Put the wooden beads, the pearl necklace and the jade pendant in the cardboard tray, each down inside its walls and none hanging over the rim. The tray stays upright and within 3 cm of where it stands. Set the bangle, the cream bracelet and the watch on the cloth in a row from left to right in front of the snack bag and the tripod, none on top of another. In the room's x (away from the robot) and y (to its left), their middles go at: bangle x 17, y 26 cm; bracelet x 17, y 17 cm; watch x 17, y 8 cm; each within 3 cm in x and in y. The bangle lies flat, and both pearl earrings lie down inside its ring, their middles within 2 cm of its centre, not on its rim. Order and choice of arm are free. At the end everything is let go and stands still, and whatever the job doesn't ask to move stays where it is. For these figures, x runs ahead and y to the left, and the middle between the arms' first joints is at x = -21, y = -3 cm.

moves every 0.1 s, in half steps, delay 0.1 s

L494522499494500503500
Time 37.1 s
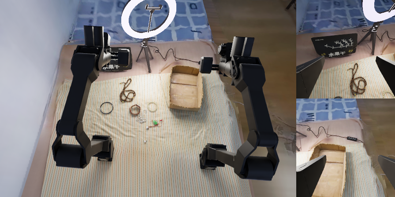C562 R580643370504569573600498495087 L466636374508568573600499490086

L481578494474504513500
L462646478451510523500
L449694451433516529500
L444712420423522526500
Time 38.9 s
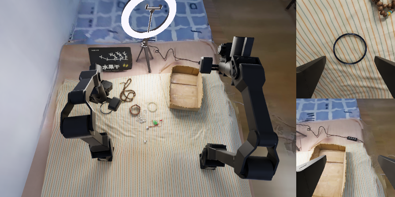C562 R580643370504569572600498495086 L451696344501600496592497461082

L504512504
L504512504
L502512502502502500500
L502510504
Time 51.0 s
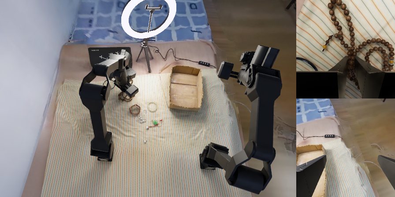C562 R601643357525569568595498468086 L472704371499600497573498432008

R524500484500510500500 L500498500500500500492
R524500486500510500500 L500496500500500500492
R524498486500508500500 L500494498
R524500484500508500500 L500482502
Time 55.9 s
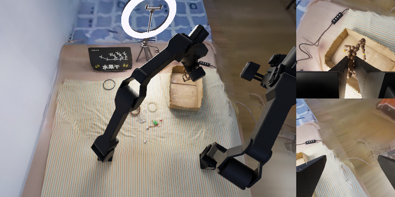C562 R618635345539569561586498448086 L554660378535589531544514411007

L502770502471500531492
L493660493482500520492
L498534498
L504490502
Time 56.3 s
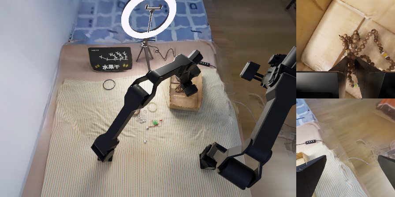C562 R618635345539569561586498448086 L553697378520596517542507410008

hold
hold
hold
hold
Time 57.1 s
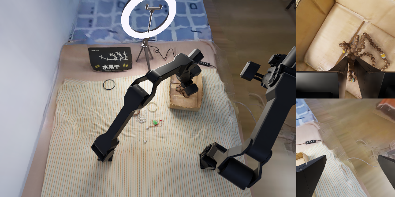C562 R618635345539569561586498448086 L554696378521596518542508410010

L500494500500500500527
L498490500500500500505
L500478498
L500474498
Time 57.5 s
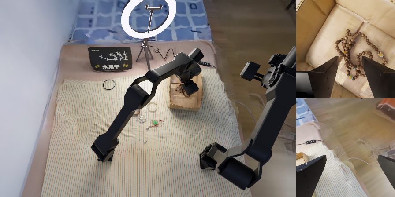C562 R618635345539569561586498448086 L554695378521596518542508410039

L500468498
L500468498
L498474496500500500531
L497476494500500500531
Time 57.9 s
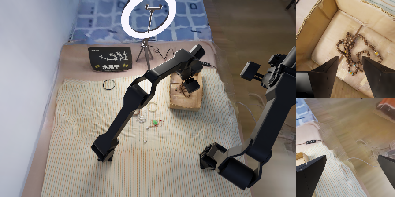C562 R618635345539569561586498448086 L554688378521596518542508410052

L495480493500500500519
L494478495
L495480493
L495478493
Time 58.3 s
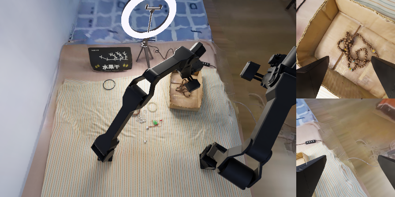C562 R618635345539569561586498448086 L553685377521596518542508410071

L496486496
L498496498
hold
hold
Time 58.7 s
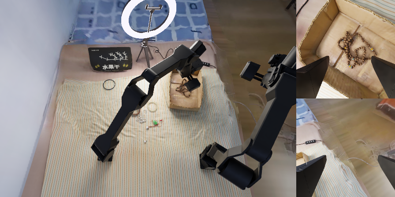C562 R618635345539569561586498448086 L552683376521596518542508410071

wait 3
L496500498
L477500490496496504500
L456500477491494507500
L435502465489492509500
L419504451487488511500
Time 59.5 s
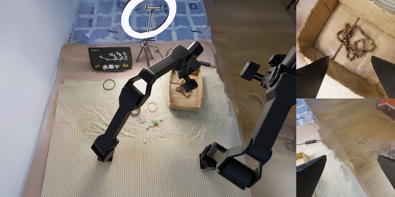C562 R618635345539569561586498448086 L545682372517598514545505411071

L408510440485486513500
L400510434485486513500
L397514427484486514500
L399516425485486513500
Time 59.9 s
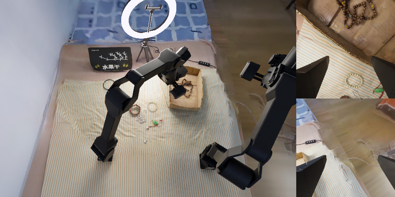C562 R618635345539569561586498448086 L528683361508599507552501414071

L409518426485488513500
L422518436487490511500
L441516450489492507500
L465510468494494503500
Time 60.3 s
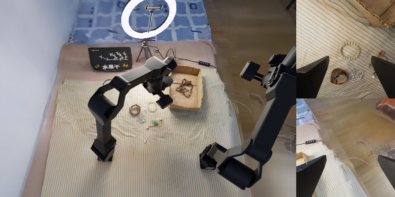C562 R618635345539569561586498448086 L512685348500600498558498419071

L485504486
L498500498
hold
hold
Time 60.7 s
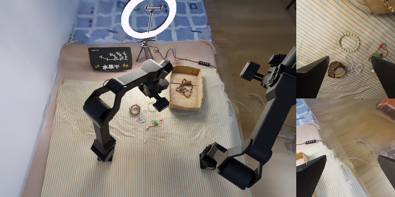C562 R618635345539569561586498448086 L509685345499600496560497420071

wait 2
L502510502
L504520502
L504526502
L504526502
L504526502
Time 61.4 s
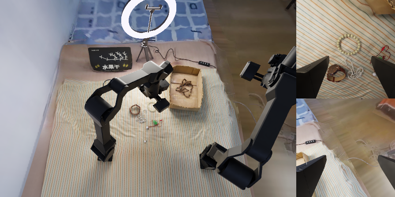C562 R618635345539569561586498448086 L509689346499600496560497420071

L504526502
L504528500
L504526502
L504526500500502500500
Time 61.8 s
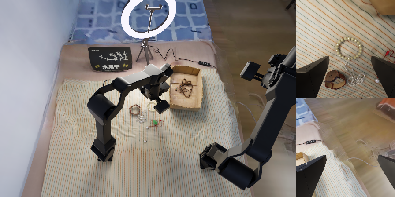C562 R618635345539569561586498448086 L510694346499600496560497420071

L504526502
L504526502
L504526502
L502516500
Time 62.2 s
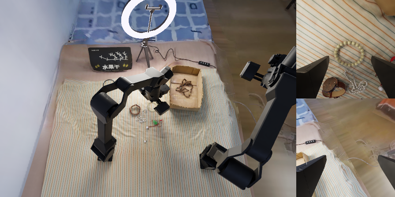C562 R618635345539569561586498448086 L511699347499600496560498420071

L500516500
L500516500
L500514500
L500510500
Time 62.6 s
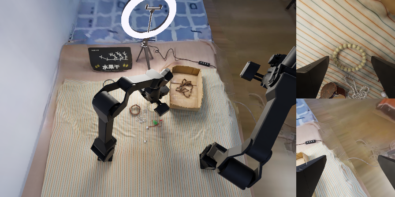C562 R618635345539569561586498448086 L511702347499600496560498420071

L500508500
L500506500502500500494
L498504500502500500494
L500502498500500500488
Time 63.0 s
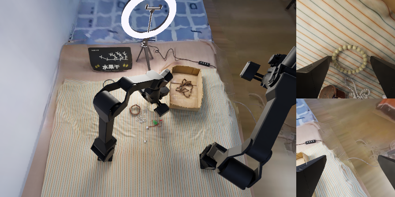C562 R618635345539569561586498448086 L511703347499600497560498420065

L500500500500500500488
L500496500500500498488
L498494500500500500488
L498484498500500500488
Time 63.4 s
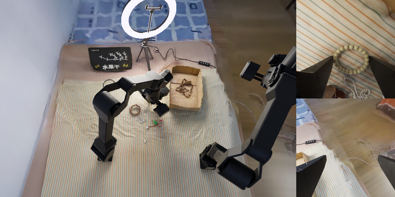C562 R618635345539569561586498448086 L511703347499600497560498420056

L500474500500500500488
L500470500500500500494
L500472500500500500494
L500482498500500500494
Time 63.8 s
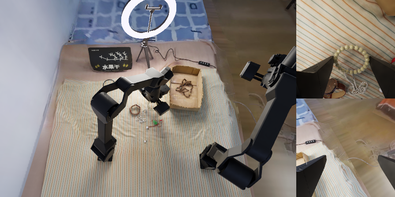C562 R618635345539569561586498448086 L511698347499600497560498420055

L500492500500500500504
hold
hold
hold
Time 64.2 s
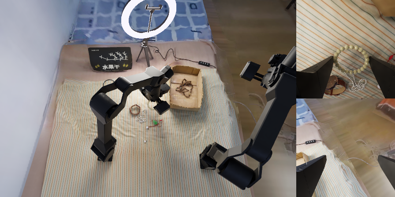C562 R618635345539569561586498448086 L511697347499600497560498420056

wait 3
L495502510500494500500
L474500542500480498500
L444500581500462498500
L413502608500446498500
L386506617500438498500
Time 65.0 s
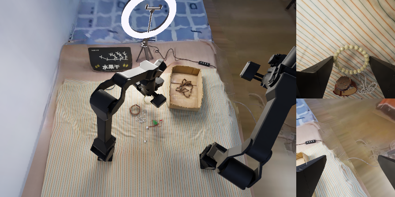C562 R618635345539569561586498448086 L504697358500600497573498432056

L370506609500436500500
L368508591500440500500
L387506567500452500500
L424506538500470500500
